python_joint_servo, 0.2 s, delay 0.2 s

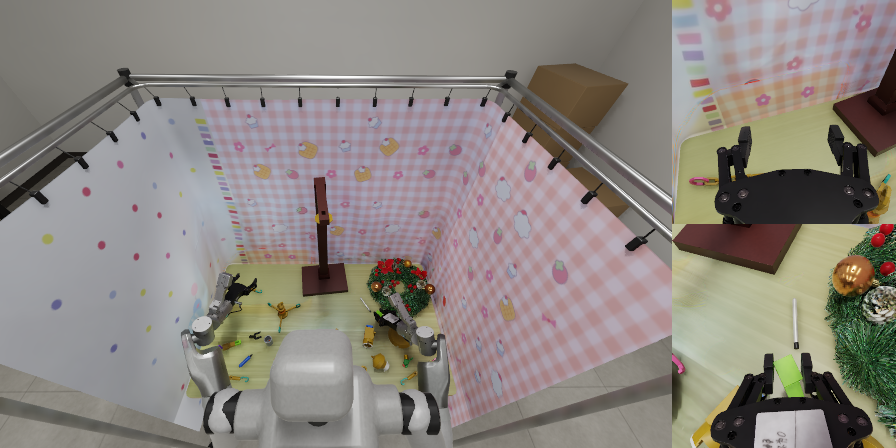R joints -19 22 18 -125 6 51 47, 393 -221 94, 67 50 -56, 53 -84 -12, 25. L joints 4 14 -29 -126 -3 48 -46, 465 328 236, 93 -25 -26, -27 -96 -3, 70. Camera -113 -31 1173, 69 0 -72, 0 -100 1
right.servo_j([-0.325, 0.378, 0.306, -2.189, 0.109, 0.891, 0.827])
right.gripper.move(0.025)
left.servo_j([0.067, 0.252, -0.510, -2.200, -0.054, 0.846, -0.805])
left.gripper.move(0.070)

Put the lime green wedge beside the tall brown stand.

right.servo_j([-0.256, 0.420, 0.172, -2.161, 0.097, 0.853, 0.858])
right.gripper.move(0.006)
